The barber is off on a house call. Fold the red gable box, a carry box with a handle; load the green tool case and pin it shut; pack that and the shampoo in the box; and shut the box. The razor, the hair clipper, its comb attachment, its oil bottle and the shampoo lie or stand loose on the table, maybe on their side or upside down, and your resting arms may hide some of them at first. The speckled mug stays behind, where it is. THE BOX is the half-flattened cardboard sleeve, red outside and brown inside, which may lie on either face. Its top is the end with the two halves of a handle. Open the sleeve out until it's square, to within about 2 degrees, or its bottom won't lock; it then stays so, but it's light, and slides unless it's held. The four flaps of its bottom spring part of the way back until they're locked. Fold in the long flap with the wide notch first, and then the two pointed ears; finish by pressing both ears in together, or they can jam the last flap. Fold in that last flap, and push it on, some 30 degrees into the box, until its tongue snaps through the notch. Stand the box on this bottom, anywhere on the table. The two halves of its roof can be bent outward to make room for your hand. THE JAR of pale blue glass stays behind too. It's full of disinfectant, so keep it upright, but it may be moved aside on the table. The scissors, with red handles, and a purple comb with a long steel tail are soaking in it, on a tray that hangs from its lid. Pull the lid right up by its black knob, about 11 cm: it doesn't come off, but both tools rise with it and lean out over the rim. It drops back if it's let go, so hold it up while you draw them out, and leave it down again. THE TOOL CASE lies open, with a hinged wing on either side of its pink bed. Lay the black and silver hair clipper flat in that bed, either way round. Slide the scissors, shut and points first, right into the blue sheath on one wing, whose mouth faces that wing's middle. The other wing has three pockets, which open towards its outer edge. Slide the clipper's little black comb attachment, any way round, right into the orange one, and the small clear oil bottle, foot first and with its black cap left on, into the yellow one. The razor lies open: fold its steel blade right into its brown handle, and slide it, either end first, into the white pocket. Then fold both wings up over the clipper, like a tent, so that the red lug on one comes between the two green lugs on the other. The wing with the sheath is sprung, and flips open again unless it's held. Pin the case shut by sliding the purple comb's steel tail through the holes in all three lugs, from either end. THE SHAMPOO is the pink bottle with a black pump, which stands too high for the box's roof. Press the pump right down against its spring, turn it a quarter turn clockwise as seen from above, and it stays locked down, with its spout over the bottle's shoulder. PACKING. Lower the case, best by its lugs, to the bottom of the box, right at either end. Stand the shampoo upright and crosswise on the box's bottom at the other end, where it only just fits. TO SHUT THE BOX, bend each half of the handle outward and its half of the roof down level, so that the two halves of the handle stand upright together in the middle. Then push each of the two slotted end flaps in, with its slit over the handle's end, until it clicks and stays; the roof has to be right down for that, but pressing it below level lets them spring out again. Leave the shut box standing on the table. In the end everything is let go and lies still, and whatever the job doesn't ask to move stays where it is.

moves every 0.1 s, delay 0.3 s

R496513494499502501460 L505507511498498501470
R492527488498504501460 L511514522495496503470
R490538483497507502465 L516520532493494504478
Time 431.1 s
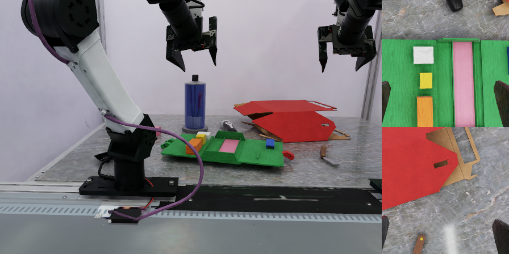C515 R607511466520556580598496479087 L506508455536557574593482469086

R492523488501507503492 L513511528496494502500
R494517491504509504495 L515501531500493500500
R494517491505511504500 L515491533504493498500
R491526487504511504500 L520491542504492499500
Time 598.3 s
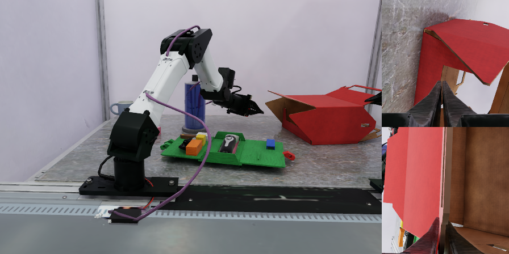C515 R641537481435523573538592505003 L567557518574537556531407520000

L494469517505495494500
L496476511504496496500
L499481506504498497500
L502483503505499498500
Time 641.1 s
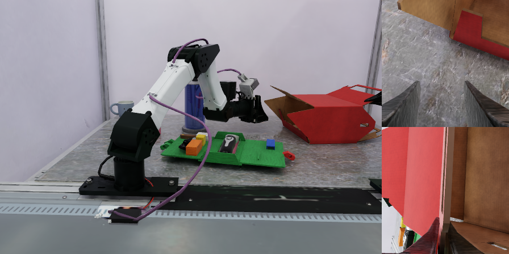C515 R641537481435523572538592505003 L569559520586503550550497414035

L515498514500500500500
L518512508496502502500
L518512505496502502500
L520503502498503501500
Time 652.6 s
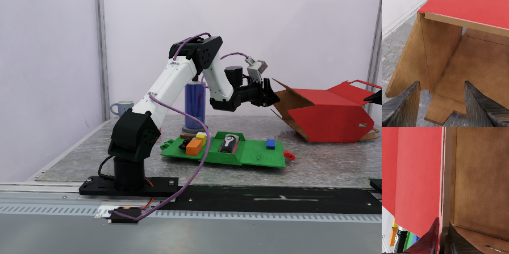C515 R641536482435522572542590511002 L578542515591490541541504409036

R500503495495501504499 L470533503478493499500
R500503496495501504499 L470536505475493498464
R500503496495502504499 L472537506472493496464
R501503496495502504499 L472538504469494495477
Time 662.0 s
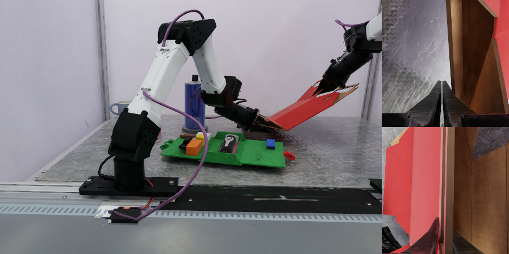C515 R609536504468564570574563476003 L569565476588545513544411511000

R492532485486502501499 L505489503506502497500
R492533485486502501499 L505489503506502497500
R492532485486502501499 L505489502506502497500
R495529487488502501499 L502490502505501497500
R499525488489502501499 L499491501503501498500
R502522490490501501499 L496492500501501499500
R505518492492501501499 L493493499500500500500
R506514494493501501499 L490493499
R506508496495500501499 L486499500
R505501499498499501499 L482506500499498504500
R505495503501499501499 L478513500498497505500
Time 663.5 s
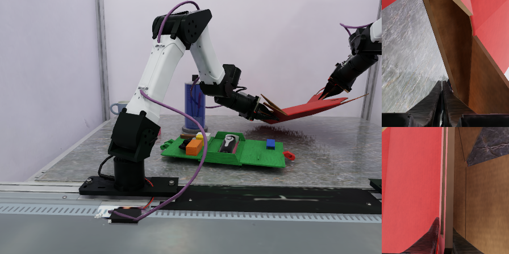C515 R613539502469568566573562472002 L570551476592537512537407503000

R524484513506499499499 L477544497491495511500
R528485512505500499499 L477548498490494512500
R520486511504500499499 L476550499490493512500
R516486510504499499499 L476550500490493512500
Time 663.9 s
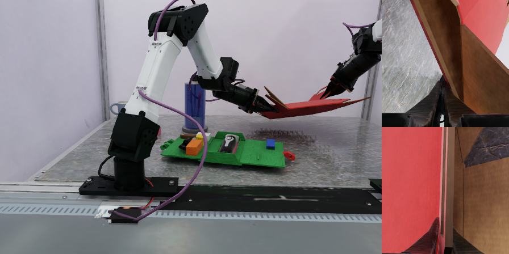C515 R616538502467567567574562474002 L569546476594534511534406500000

R515487509504499499499 L479548498490494512500
R516488509503500500499 L483539501492494510500
R515488508503500500499 L489529502494495507500
R514488509503500500499 L495522500496497505500
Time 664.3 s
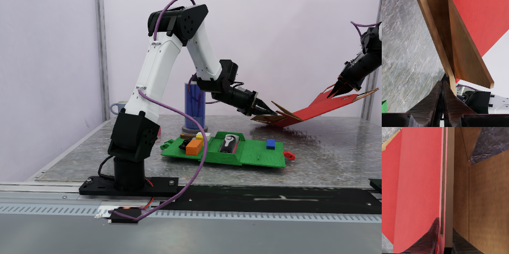C515 R621537503467567567574562475002 L566551474592538510538407504000

R513488508503500499499 L499516498497499503500
R513488508503500499499 L501508498
R515488508503501499499 L502501499
R515489508503501499499 L502497499
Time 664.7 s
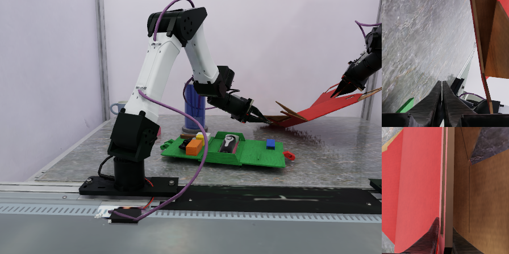C515 R624537503466566567574563475002 L563558475589545513544411509000

R513489508503501499499 L502497500
R509490508503501499499 L501497500
R507490508504501499499 L501497500
R506490508503501499499 L501497500
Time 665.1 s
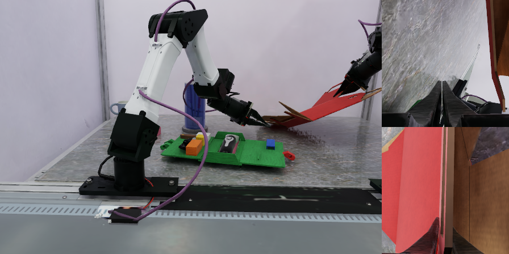C515 R627537503467567567574562475002 L563559475588545513544411510000

R506490508503501499499 L501497500
R506490508503501499499 L501497500
R506490507503501500499 L501497500
R505493505 L501497500
R503496503 L501497500
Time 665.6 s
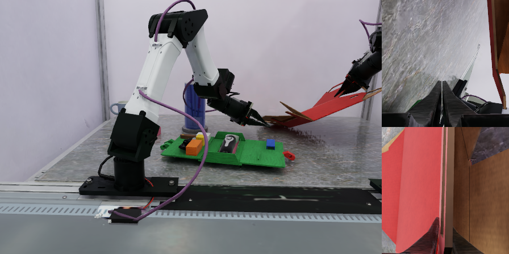C515 R628536504467566567574562475002 L563559475588545513544411510000

R500499502 L501497501
L501497500
L501497500
L501498500
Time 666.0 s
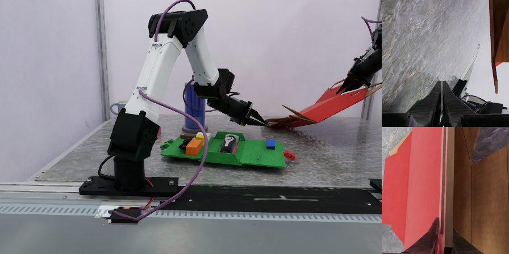C515 R629534505468565569574563476002 L563559475588545513544411510000

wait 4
R503506502502499503499 L508496499502498505530
R507512503504499507499 L516494498504496511530
R510518504506499510499 L524491498506494516525
R512524503507500513499 L529485498508494519500
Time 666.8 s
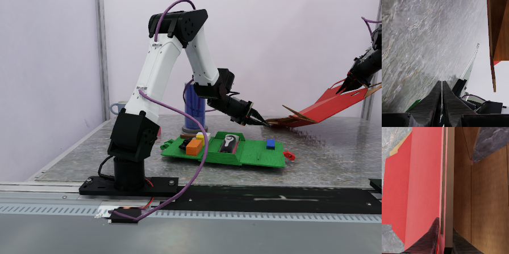C515 R629534505467565569574563476002 L563559475589545513544411509004

R511526502507500514499 L528479502511493520500
R509524504508499514499 L524477505511491521500
R507522506509498514499 L520484506510491520500
R506520506510498514499 L518491505508491519500
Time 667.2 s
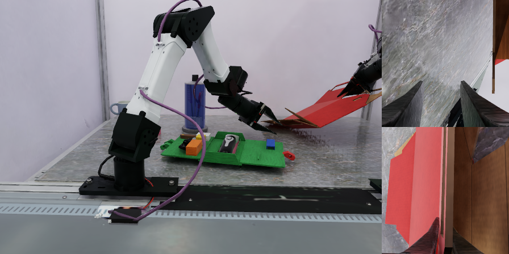C515 R633540507461557572567572480002 L572559472581556516556417507029

R505521505510498513499 L509495505506493514500
R503522505511498512499 L505496504505496509500
R501521506511497510499 L503498503503498505500
R501518506511497508499 L502498502502499503500
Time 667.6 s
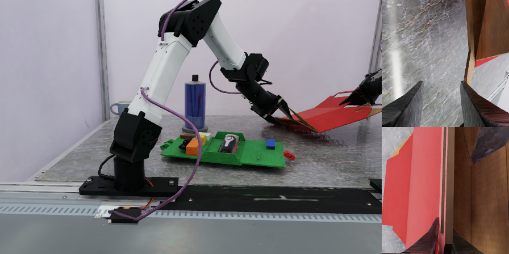C515 R636546509455547576558580486002 L578556472571566525567426505029

R501515505510498506499 L502497503502499503500
R502508501507499503499 L503497503502499502500
R502507499506500502499 L502498502502499502500
R502507498505500502499
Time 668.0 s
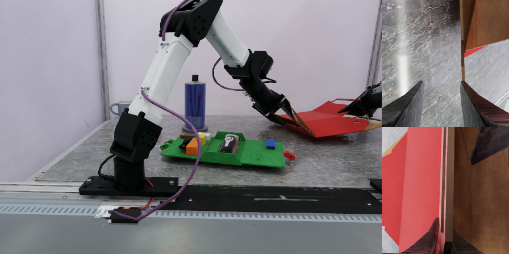C515 R637554512449535578550586494002 L579556472568568527569428505029

R502510498504500502499 L498504500
R503514497502500503499 L498503501
R503515496502500503499 L499502501
R503514497502500503499
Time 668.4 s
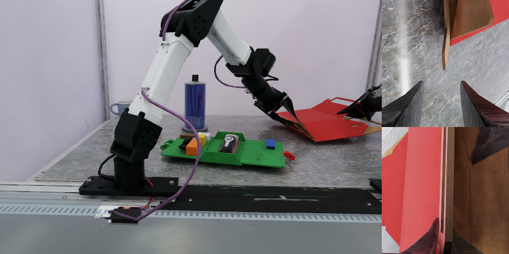C515 R638555514447528580548587501002 L579555473567568529570429504029

R502511497
R501507496
R501503496
R501502496
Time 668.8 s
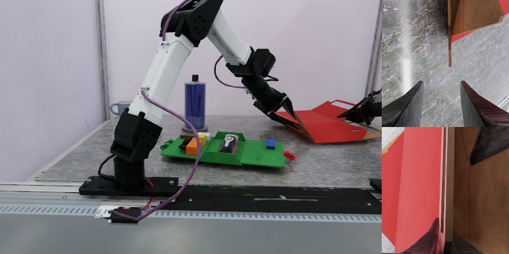C515 R638558514446525580546589503002 L579555473567569529571429504029

R501503495
R501503495
R501503495
R501503496
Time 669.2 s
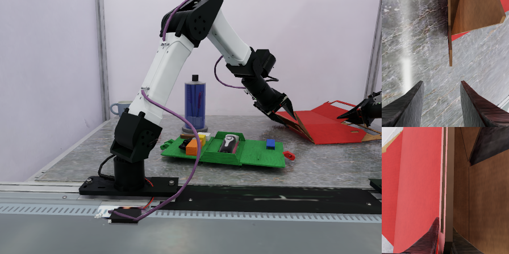C515 R638559514446524580546589504002 L579555473567569529571430505029

R500502497
hold
hold
hold
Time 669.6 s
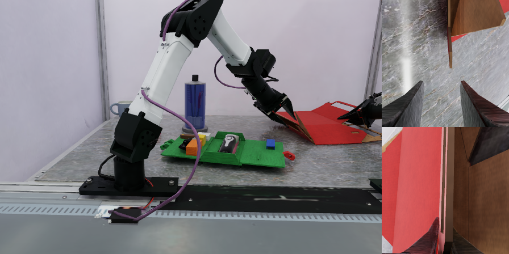C515 R639559513446524581546589504002 L579555473567569529571430505029

hold
L505502501
L510506501500498500500
L515509502
L517511500
L517510501500497500500
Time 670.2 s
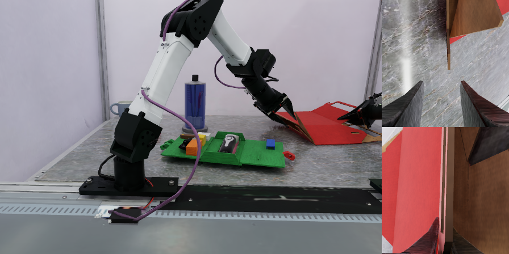C515 R639560513446524581545589504002 L580556473567569529571429504029

L515508503
L512505505501497499500
L509502505501497498500
L508501505
